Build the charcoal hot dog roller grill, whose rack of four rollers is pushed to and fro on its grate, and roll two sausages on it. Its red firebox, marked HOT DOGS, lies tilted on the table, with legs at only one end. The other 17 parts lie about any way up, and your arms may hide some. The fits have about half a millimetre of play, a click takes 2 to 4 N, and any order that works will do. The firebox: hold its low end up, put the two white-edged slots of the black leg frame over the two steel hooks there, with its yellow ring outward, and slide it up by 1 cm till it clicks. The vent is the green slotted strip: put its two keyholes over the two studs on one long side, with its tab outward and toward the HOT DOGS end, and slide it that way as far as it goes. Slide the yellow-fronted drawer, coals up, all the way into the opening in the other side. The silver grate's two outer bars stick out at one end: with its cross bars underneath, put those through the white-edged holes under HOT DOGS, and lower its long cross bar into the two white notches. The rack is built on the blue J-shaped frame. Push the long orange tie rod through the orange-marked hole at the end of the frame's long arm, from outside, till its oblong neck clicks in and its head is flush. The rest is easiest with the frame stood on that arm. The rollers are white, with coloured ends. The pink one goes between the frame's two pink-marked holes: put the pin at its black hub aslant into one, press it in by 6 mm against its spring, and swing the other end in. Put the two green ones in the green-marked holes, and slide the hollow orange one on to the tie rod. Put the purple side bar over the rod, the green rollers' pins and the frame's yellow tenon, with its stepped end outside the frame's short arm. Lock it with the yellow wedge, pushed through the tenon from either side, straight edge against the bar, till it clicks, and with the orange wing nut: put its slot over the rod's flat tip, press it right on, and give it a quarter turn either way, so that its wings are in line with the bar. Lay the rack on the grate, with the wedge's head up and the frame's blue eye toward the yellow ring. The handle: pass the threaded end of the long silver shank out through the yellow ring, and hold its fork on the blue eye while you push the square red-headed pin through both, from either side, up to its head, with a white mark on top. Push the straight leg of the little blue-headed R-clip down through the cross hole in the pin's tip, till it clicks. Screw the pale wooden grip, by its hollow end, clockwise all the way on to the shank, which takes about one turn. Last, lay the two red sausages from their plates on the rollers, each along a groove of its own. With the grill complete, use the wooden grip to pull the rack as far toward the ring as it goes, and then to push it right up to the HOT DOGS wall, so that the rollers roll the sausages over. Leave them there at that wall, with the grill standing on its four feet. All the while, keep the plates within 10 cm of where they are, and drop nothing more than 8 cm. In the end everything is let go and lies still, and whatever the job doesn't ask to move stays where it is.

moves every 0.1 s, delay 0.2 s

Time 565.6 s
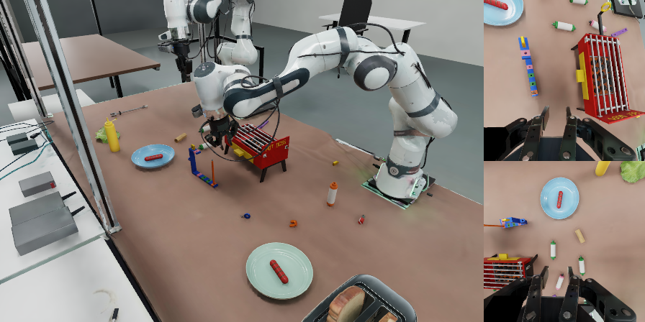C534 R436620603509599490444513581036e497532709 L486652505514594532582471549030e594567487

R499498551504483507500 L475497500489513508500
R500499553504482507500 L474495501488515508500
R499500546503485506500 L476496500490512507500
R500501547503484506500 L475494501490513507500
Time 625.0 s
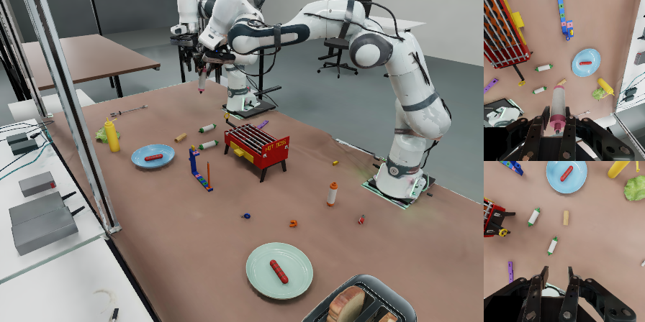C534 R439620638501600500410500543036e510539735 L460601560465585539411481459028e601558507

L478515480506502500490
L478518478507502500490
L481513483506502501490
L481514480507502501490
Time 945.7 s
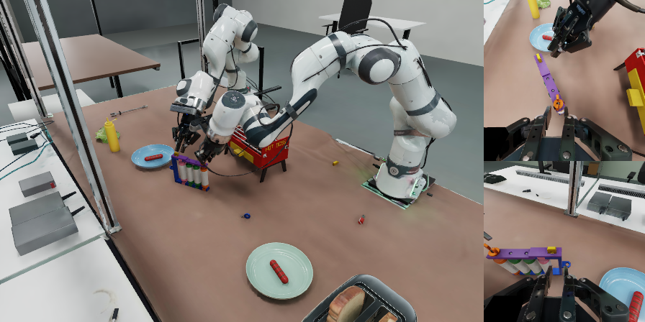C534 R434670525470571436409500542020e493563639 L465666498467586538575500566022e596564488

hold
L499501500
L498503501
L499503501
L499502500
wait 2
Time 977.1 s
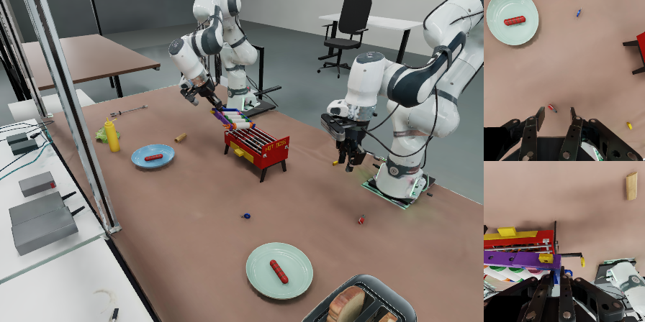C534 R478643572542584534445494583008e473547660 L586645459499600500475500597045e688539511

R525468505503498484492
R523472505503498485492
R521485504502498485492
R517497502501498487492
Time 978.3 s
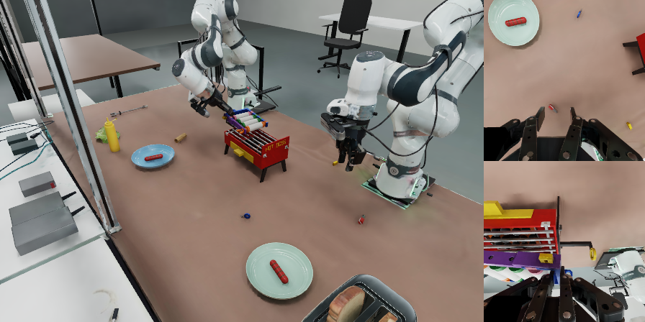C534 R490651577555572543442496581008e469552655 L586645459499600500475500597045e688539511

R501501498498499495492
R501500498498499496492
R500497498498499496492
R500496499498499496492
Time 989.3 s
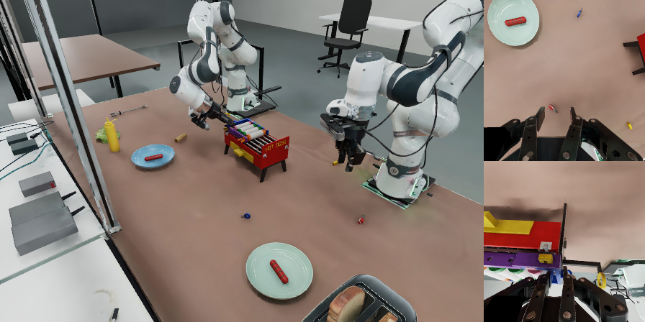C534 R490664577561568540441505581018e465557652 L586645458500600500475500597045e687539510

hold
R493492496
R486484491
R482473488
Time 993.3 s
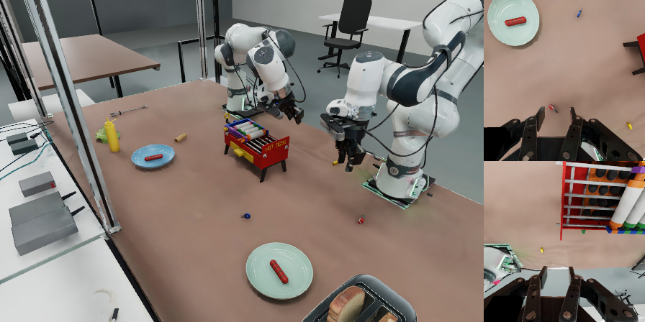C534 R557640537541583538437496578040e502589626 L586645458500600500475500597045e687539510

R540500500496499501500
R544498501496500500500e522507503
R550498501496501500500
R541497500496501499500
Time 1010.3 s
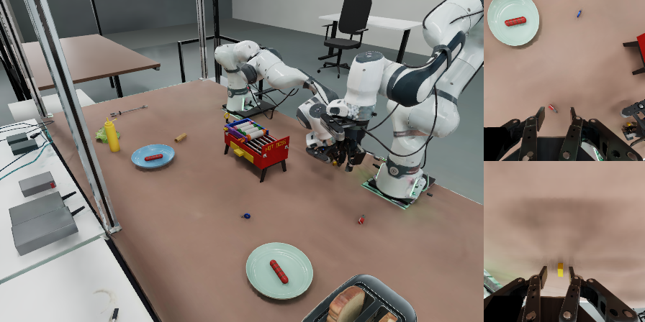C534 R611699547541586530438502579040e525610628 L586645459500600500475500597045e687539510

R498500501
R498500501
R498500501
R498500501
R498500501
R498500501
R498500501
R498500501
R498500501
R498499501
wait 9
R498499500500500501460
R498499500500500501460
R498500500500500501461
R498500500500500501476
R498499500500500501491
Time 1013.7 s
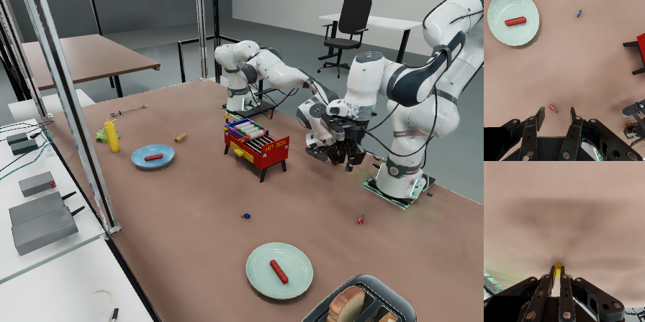C534 R610699547541586530438501579009e525610628 L586645459500600500475500597045e687539510

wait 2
R501489500
R501476500
R503460499
R505448498500500499491
R507437497
R509432496
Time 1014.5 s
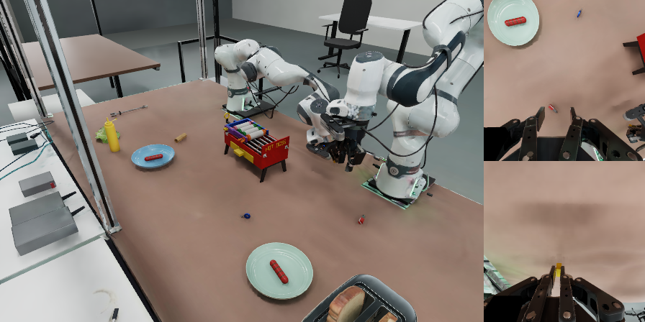C534 R610693546540587530438502578009e525607628 L586645459500600500475500597045e687539510

R509427497
R510426497
R507427499e511502505
R505428501e508497504
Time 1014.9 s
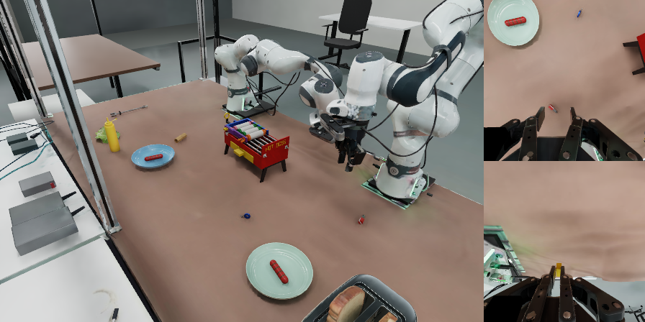C534 R610672546539587530437501578009e525601629 L586645459500600500475500597045e687539510

R499432503e501485504
R495435506500500497491
R487448505499495495491e486471502
R479460504499491494491
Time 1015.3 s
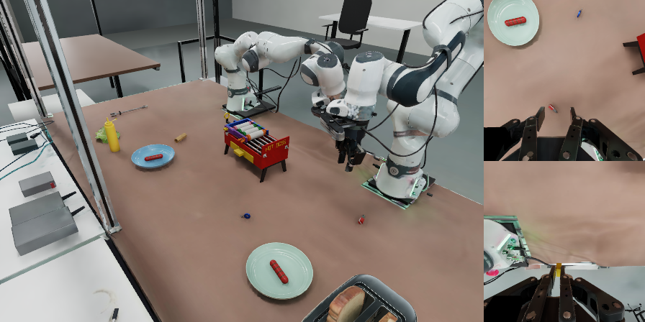C534 R609650546538588529437501578009e526596631 L586645459500600500475500597045e687539510

R471479500498484491491
R466493496496479490491
R464503493495476488491
R465506492494475487491
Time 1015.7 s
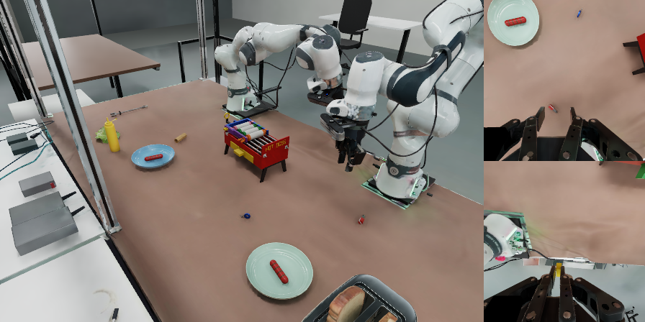C534 R601638545538588530431505572009e522589631 L586645459500600500475500597045e687539510

R466506492494475486491
R467507491493475485491
R467507491493475485491
R467507491492475484491
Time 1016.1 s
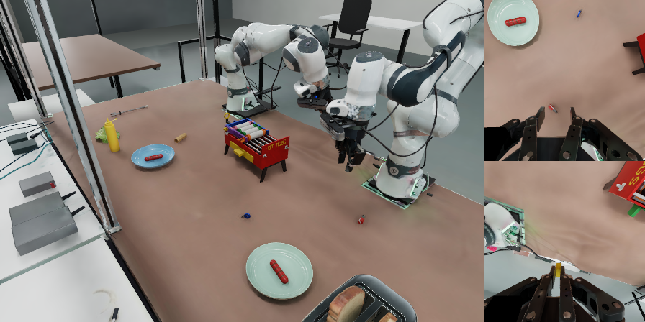C534 R588638543538586534417515553009e516589629 L586645459500600500475500597045e687539510

R467506491492475484491
R467506491492475483491e487520491
R467505492492476483491
R468505491492477482491
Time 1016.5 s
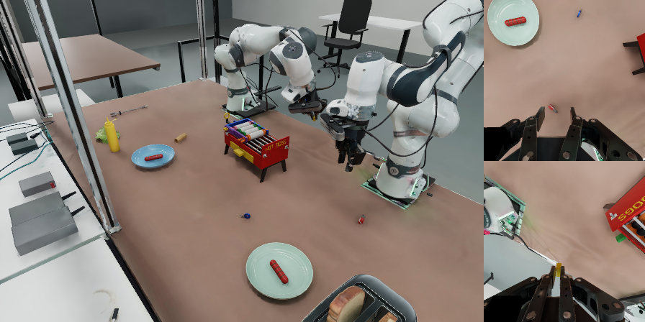C534 R575639542538584538409528530009e511590627 L586645459500600500475500597045e687539510

R468505491491477481491
R467505492491477481491
R466505493491478480491
R466504494491478480491
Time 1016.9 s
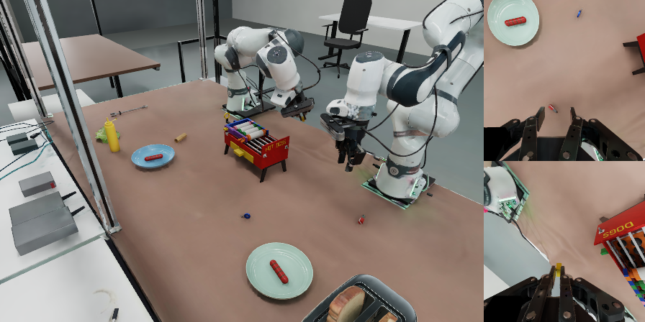C534 R563639541539582542409541506009e506592626 L586645459500600500475500597045e687539510

R467504495491478480491
R467503496490478480491
R468503497490479479491e478506497
R468504497489479479491e477505498
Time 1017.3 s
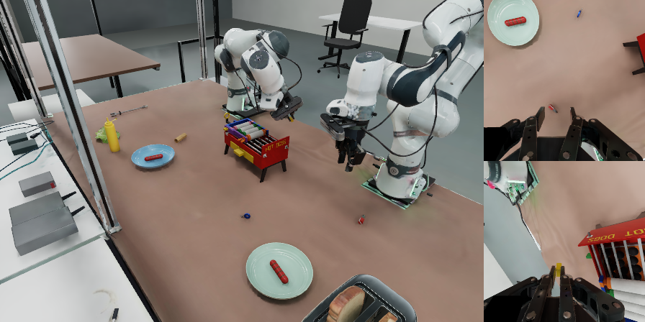C534 R551640541541579545417553483009e500593625 L586645459500600500475500597045e687539510

R468504498489480478491e474501499
R467504500489480478491
R468502504490480478491e472497502
R469499507490480479491e474498502
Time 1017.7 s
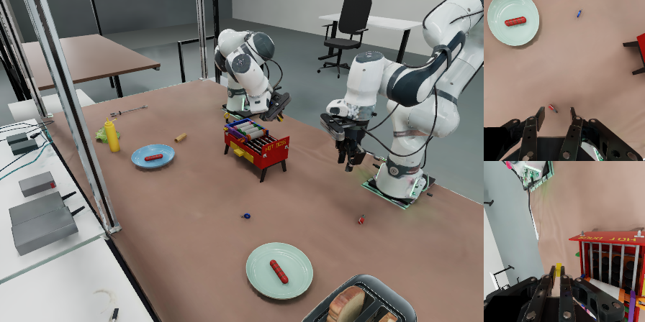C534 R539640541545576547433563461009e493593624 L586645459500600500475500597045e687539510

R471495508489480478491
R472494509489480478491
R470495510488480478491
R469495510488480479491
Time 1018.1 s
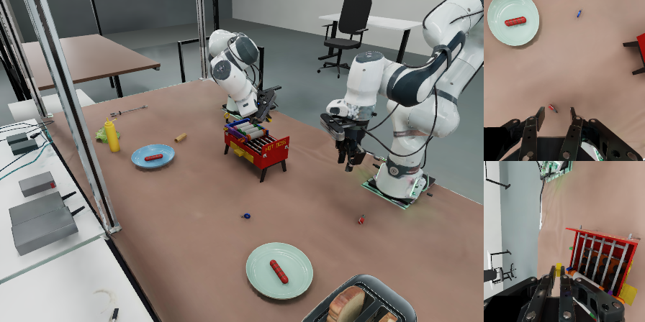C534 R527641542549572549453569444009e486593625 L586645459500600500475500597045e687539510

R469496511487481479491
R470496511487481479491
R470496511486482479491
R470496512486482479491
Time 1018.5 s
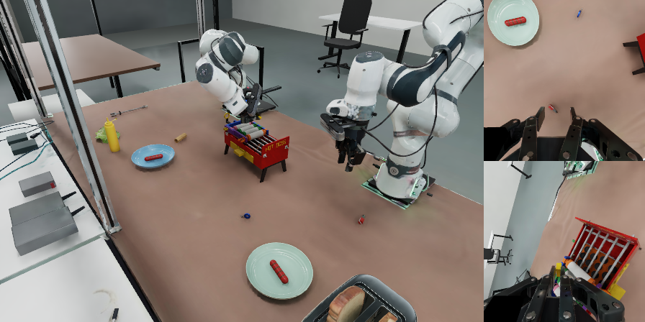C534 R517640545553568551478569431009e478592626 L586645459500600500475500597045e687539510

R470496513486483478491
R470495514485483478491
R471495514485484478491
R471495514484484478491
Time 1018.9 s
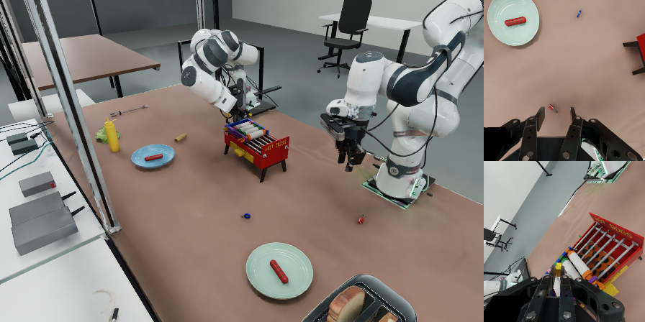C534 R506640549557564552503562421009e471591628 L586645459500600500475500597045e687539510

R472495515484484479491
R473495515483485479491
R474494516483485478491
R474494516483486478491
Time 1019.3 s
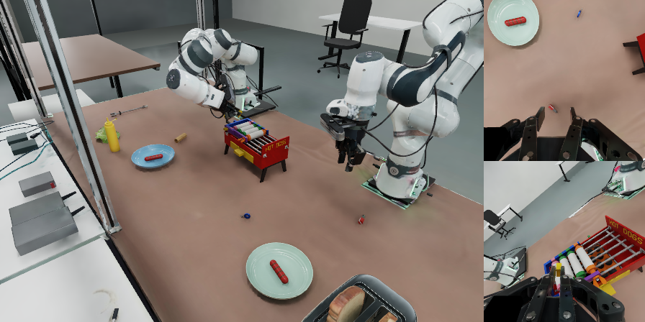C534 R496639553561559552526548416009e463590631 L586645459500600500475500597045e687539510

R475494516483486479491
R476494515482487479491
R479495514483489480491
R482495513484490482491
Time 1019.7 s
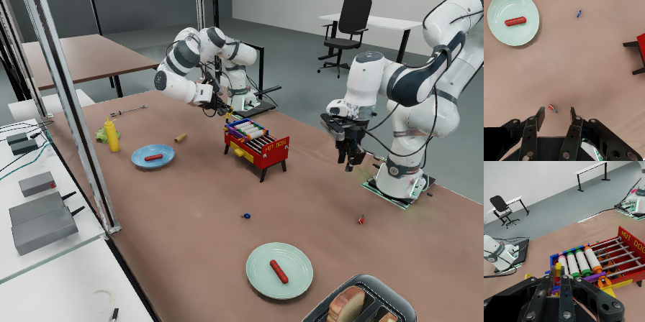C534 R488637558565555553544529415009e456589635 L586645459500600500475500597045e687539510

R486500511486492484491
R489505509488493487491
R494516506490495490491
R498523502492496492491
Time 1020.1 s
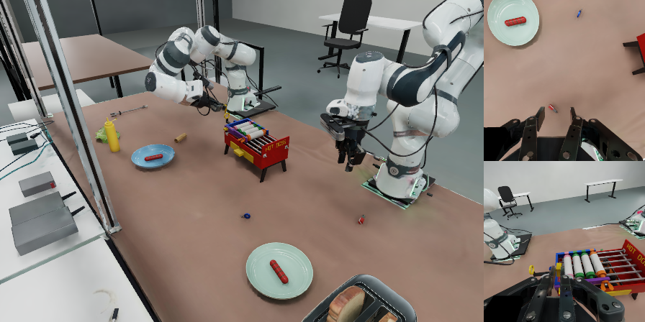C534 R481637562569551552555511417009e451589638 L586645459500600500475500597045e687539510

R502521498493498494491
R505521496494499494491
R505520494494500495491
R504520494495501495491
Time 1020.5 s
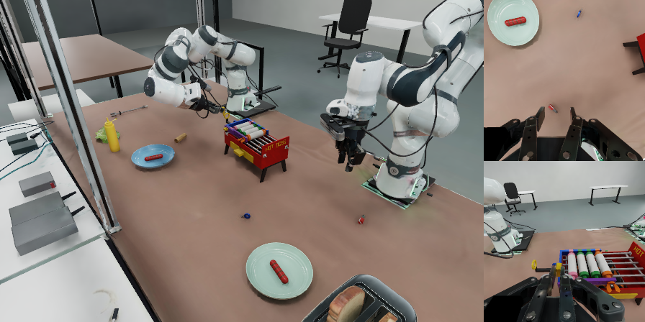C534 R479641565568550554559506419009e448589640 L586645459500600500475500597045e687539510

R503519493495501495491
R503517493495501495491
R503516493495501495491
R503516493495501495491
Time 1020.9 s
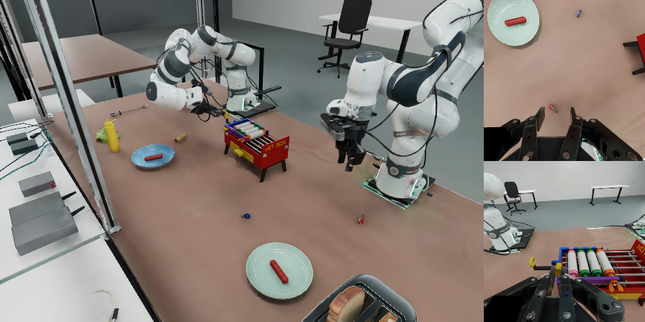C534 R480645566568550554559506420009e447589641 L586645459500600500475500597045e687539510

R503516493495501496491
R503513493495501496491
R502510492495501496491
R502508492495501495491
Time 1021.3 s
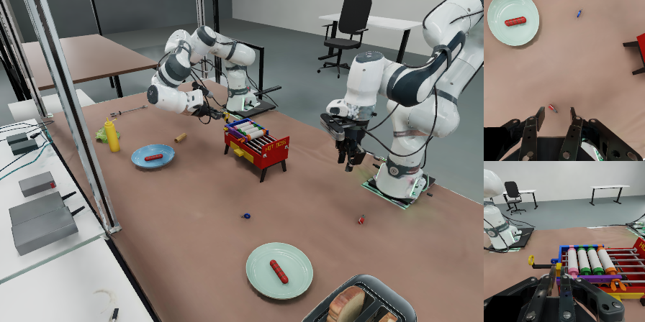C534 R480648566568550554560506420009e447590641 L586645459500600500475500597045e687539510

R501506491495501495491
R501506491495502495491
R501506491495502496491
R501506491495502496491
R502506492495501496491
R502506492495501496491
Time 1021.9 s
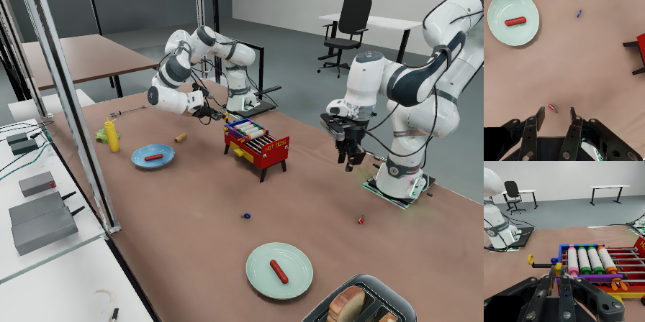C534 R480649566568550554560505420009e446590641 L586645459500600500475500597045e687539510

R502505492495501496491
R502505491495501496491
R502505491495501496491
R502505491495501496491
R502505491495501496491
R502505491495501496491
R502505493496501496491
R502503495498501496491
R501501497499501497491
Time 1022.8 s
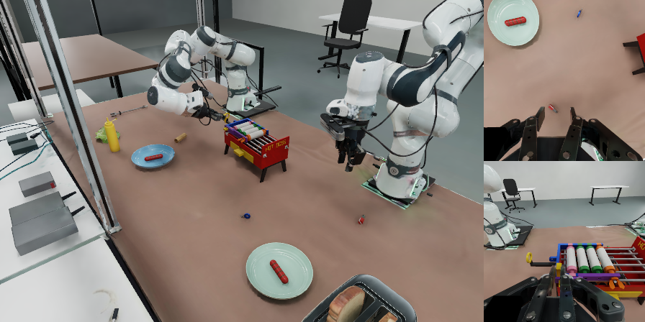C534 R481650565569550552559503420009e446590641 L586645459500600500475500597045e687539510

R501499498
R502498497
R502497497
R502497497
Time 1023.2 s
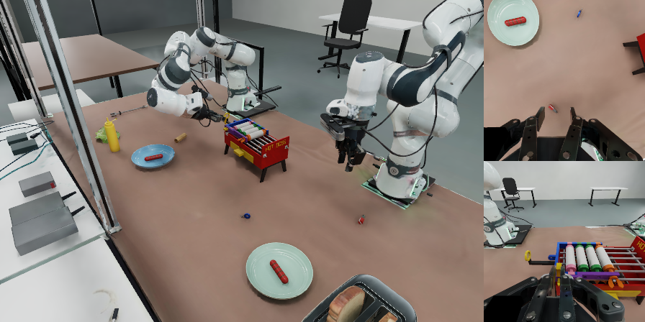C534 R480651565569550552559501420009e446591641 L586645459500600500475500597045e687539510

R502497497
R502497497
R502497497
R502497497
R502500498
R502503498499501499491
R501505499
R501507500499501501491
R501505501
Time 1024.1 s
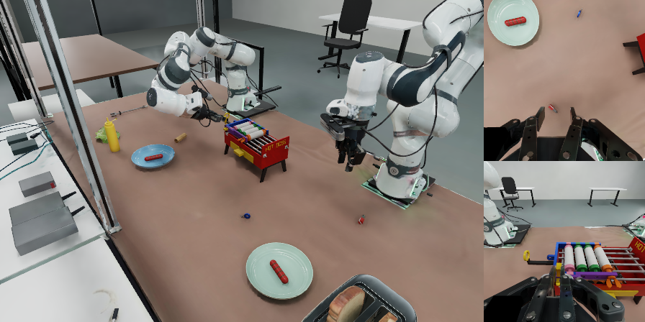C534 R481651564570550551559500419009e446591641 L586645459500600500475500597045e687539510

R501504502
R500502503
R500501503
R500501503
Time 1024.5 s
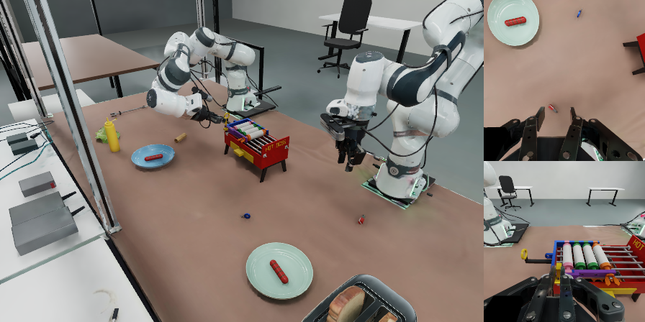C534 R481653564571550550558499418009e445591641 L586645459500600500475500597045e687539510

R500501503
R500501503
R499500503
R499500503
R499499502
R499499502
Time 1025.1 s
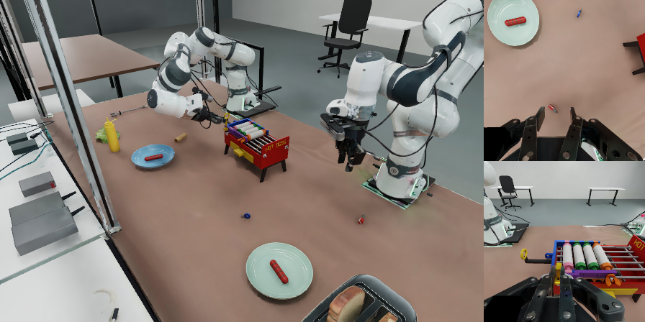C534 R481653564571550550558499419009e445591641 L586645459500600500475500597045e687539510

R499499501
R499499501
R499499501
R499499501
R499499501
R498499501
R499499501
R499498501
R499498501
R499498501
R499498501
R499499501
R499499501
R499499501
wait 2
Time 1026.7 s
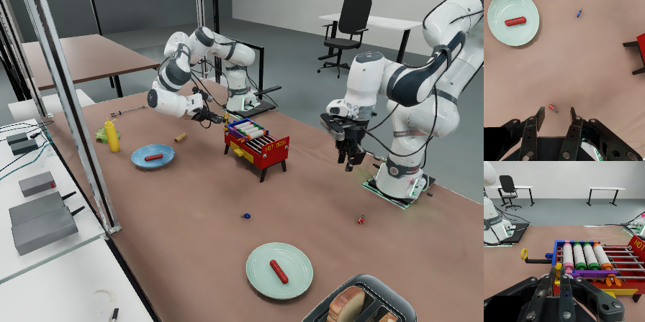C534 R481653564570551550558499419009e445591642 L586645459500600500475500597045e687539510

hold
hold
hold
hold
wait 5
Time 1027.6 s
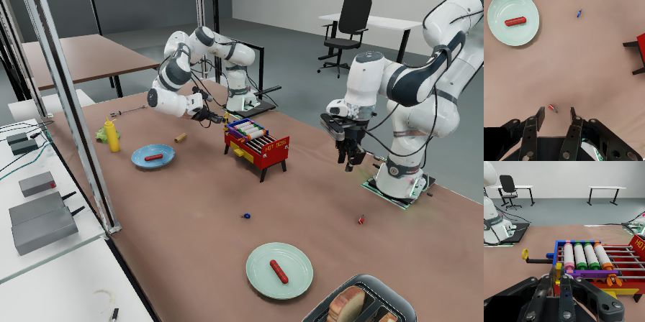C534 R481653564570551550558500419009e445590642 L586645459500600500475500597045e687539510

R501501500
R501502500
R501502500
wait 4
R500501500
R500503500
R500503500
R500502500
hold
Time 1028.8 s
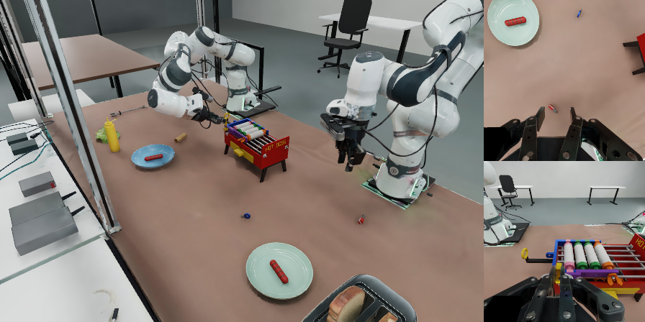C534 R481654564570551550558500419009e445590642 L586645459500600500475500597045e687539510

hold
hold
R500502499
R500503499
R500503499
R500503499
R501502499
R501502499
R501502499
R501502499
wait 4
R500502499
R500503499
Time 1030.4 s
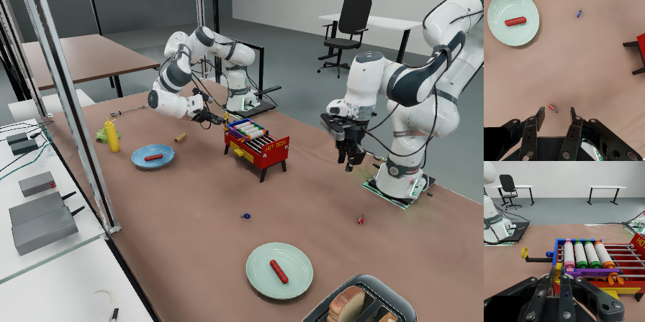C534 R481655565570551550558500419009e445590642 L586645459500600500475500597045e687539510

R500503499
R500502499
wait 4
R500502499
R500504499
R500503499
R500502499
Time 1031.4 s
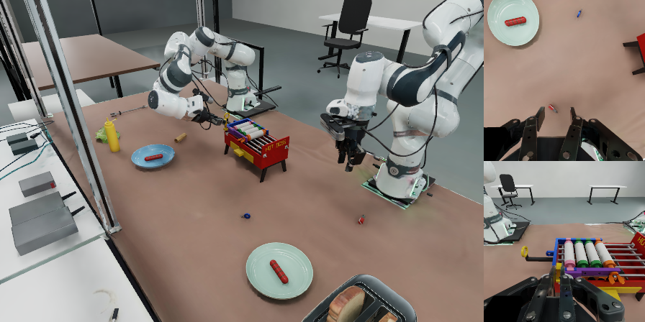C534 R481656565570551550558500419009e445591642 L586645459500600500475500597045e687539510

hold
hold
hold
hold
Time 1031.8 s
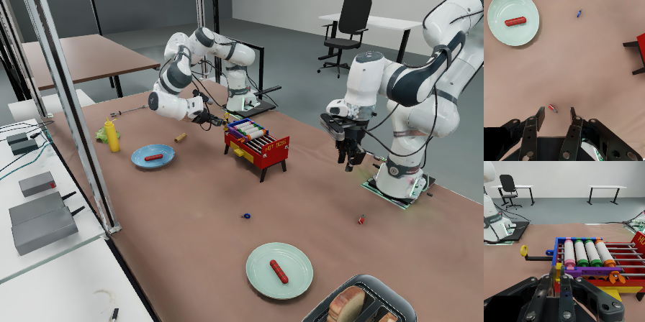C534 R481656565570551550558500419009e445591642 L586645459500600500475500597045e687539510

R500501499
R500502499
R500502499
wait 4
R500501499
R500502499
R500502499
hold
hold
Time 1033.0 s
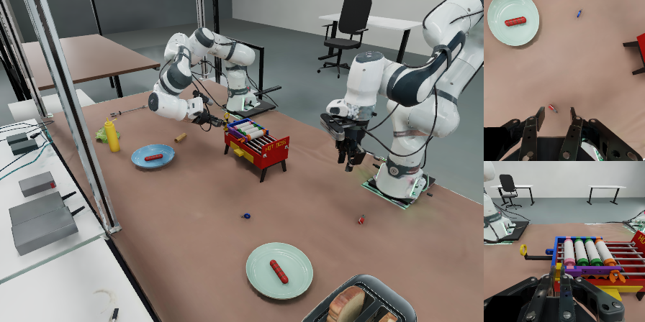C534 R481657565570551550558500419009e445592642 L586645459500600500475500597045e687539510

hold
hold
R500502499
R500503499
R500503499
R500503499
R499502499
R499502499
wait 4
R500502500
R500504500
